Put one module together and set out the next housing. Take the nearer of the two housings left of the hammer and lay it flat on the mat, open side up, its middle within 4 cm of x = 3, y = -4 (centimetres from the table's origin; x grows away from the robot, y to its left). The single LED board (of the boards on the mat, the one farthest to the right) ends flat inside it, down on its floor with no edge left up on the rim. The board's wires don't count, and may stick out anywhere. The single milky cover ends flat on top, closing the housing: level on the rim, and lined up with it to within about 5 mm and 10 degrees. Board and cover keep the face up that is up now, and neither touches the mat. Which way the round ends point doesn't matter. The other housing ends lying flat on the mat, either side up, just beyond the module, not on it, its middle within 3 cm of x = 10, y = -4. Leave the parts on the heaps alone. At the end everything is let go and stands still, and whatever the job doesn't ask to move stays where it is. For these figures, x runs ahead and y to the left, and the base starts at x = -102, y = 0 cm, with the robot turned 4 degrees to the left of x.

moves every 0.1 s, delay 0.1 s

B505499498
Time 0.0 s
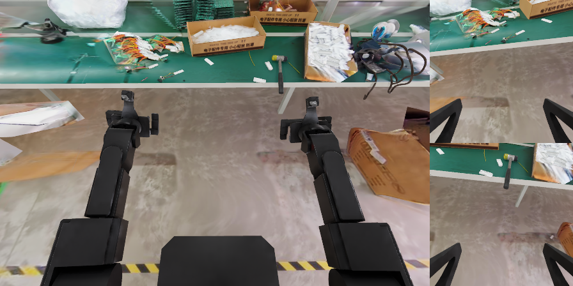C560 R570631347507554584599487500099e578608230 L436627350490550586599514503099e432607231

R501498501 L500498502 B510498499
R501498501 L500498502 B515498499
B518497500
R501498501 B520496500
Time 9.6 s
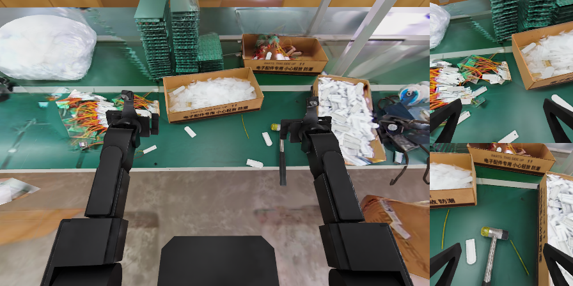C560 R570631348507554584599487500099e578608231 L436627351490550586599514503099e432607232

B520496500
B520496500
B520496500
B520496500
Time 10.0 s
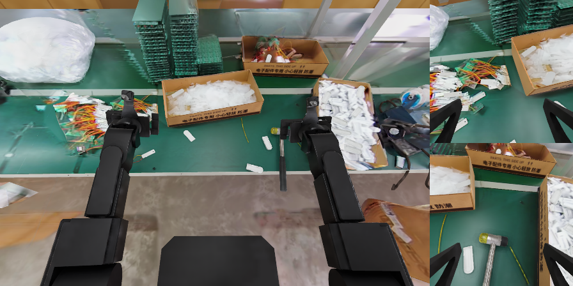C560 R570631348507554584599487500099e578608231 L436627351490550586599514503099e432607232

B520495500
B520495500
B521495500
B521496500
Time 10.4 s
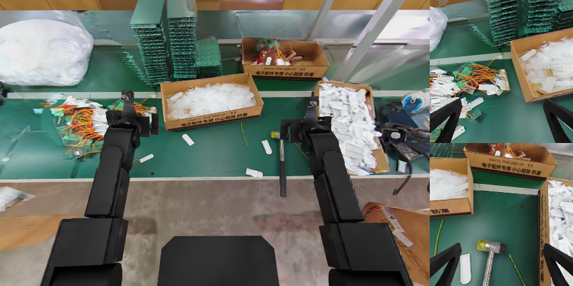C560 R570631348507554584599487500099e578608231 L436627351490550586599514503099e432607232

B521496500
B520496500
B520496500
B520496500
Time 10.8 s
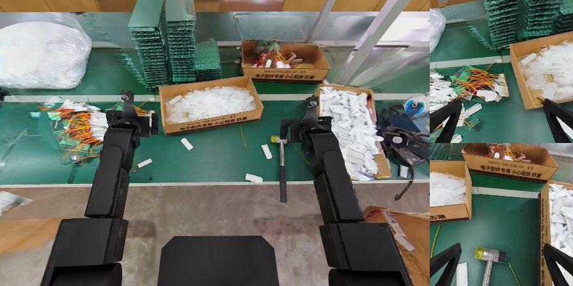C560 R570631348507554584599487500099e578608231 L436627351490550586599514503099e432607232

B520496500
B520496500
B520496500
B520496500
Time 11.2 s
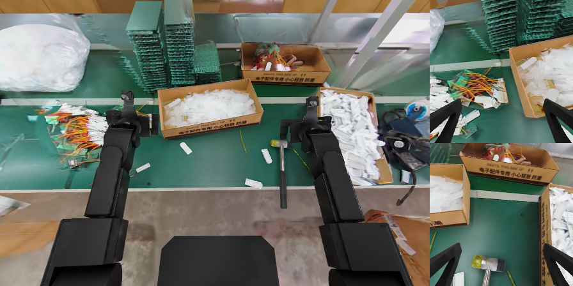C560 R570631348507554584599487500099e578608231 L436627351490550586599514503099e432607232

B520496500
B520495500
B520495500
B520495500
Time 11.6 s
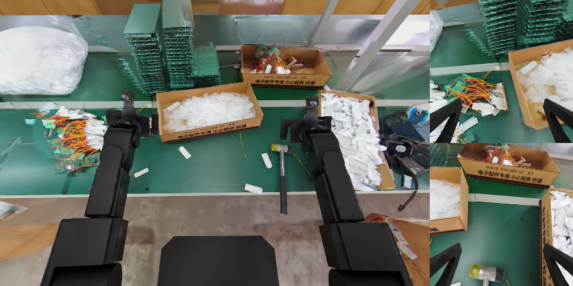C560 R570631348507554584599487500099e578608231 L436627351490550586599514503099e433607232

B520496500
B520496500
B520496500
B520496500
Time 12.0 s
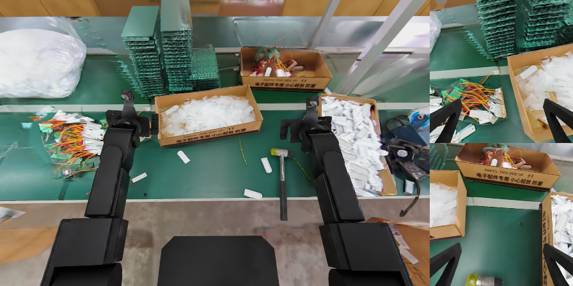C560 R570631348507554584599487500099e578608231 L436627351490550586599514503099e432607232

B520496500
B515497500
B511497500
B506498500
